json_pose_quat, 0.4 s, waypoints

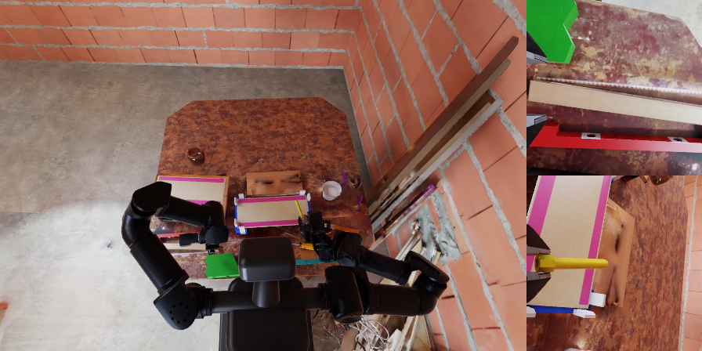R 339 -177 173, 77 22 -60, 27 -96 -2, 17. L 267 237 92, 7 23 -97, 99 11 10, 50. Camera -90 4 1328, 49 -1 -87, -4 -100 -1
{"right": {"position": [0.339, -0.177, 0.173], "rotation": [0.068, -0.886, -0.116, -0.444], "gripper": 0.017}, "left": {"position": [0.267, 0.237, 0.092], "rotation": [0.051, -0.657, -0.744, -0.109], "gripper": 0.050}}

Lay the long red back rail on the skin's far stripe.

{"right": {"gripper": 0.000}, "left": {"position": [0.345, 0.364, 0.060], "rotation": [0.123, -0.689, -0.703, -0.124], "gripper": 0.051}}
